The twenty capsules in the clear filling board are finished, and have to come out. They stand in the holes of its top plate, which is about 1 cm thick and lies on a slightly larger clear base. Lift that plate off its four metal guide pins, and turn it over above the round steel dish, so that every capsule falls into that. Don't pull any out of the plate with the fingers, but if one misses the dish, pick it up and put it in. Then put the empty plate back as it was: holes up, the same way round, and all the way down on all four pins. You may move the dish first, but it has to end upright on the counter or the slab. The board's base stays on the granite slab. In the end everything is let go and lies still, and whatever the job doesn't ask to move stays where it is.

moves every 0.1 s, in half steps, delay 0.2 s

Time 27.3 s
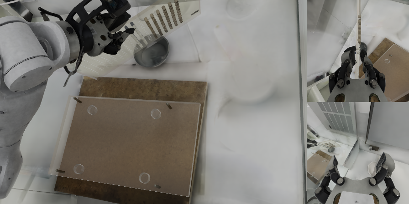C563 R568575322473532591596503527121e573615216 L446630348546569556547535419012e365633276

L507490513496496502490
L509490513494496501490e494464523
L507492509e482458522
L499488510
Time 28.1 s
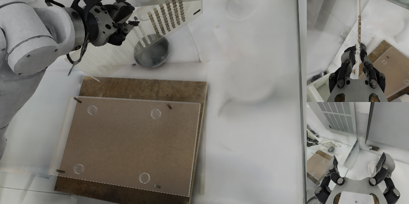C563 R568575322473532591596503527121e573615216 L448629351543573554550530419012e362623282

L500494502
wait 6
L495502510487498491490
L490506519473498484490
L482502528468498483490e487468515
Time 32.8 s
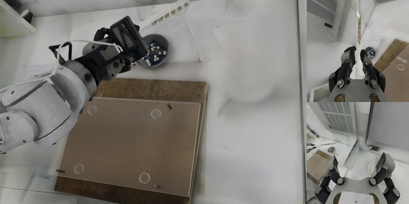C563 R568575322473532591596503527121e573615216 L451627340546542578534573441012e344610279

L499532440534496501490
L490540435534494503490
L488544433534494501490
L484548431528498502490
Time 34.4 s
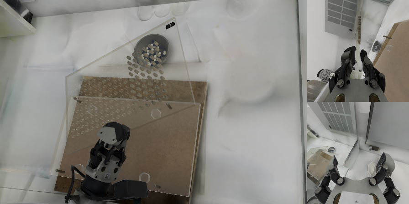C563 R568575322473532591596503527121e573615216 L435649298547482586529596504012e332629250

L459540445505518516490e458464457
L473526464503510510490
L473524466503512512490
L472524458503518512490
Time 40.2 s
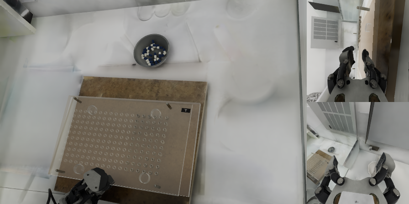C563 R568575322473532591596503527121e573615216 L418671275577511563501598481023e316607228

L495512482486500503500
L493512485488502503500
L493514487492502501500
L493516491494500502500
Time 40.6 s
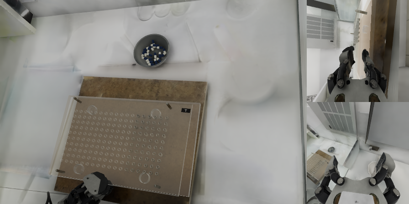C563 R568575322473532591596503527121e573615216 L418672272576518562500596473023e315604229

L491518491
L489516493
L479512488
L470508480
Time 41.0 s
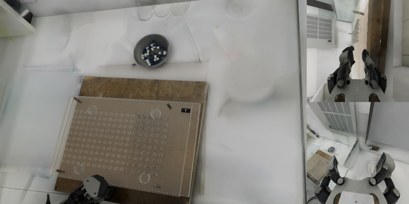C563 R568575322473532591596503527121e573615216 L417674271577520561499595470023e315603229

L464500477500500502500
L464494475
L468468479504500502500
L476446482510500499500
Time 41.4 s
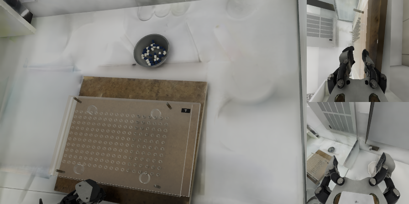C563 R568575322473532591596503527121e573615216 L412673268577518562500596471023e314599229

L477426488510500499500
L471418494508500501500
L482452496
L494492495
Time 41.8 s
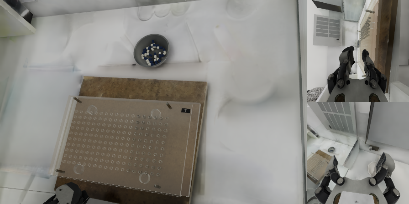C563 R568575322473532591596503527121e573615216 L407659266577512563502598479023e313588232

L498506496
L498506498
L498506498
L498504498
L498504500
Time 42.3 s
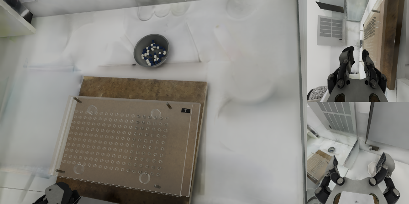C563 R568575322473532591596503527121e573615216 L405655266577512563501598480023e314582235

hold
hold
hold
hold
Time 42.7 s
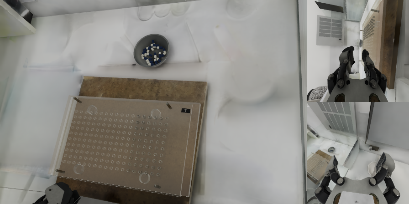C563 R568575322473532591596503527121e573615216 L405656266577513563500598479023e314582235

hold
hold
hold
hold
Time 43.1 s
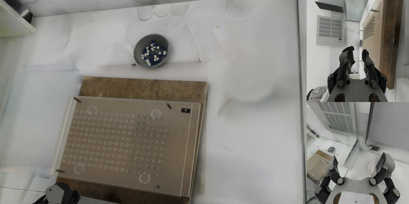C563 R568575322473532591596503527121e573615216 L405656266577513563500598479023e314582235

hold
hold
hold
hold
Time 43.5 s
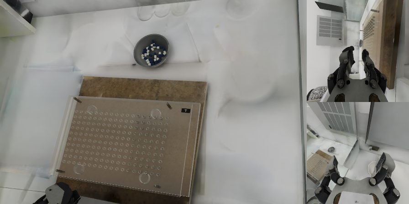C563 R568575322473532591596503527121e573615216 L405656266577513563500598479023e314582235

hold
hold
hold
hold
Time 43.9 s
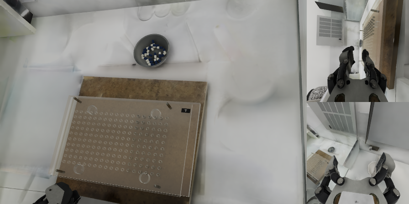C563 R568575322473532591596503527121e573615216 L405656266577513563500598479023e314582235

done
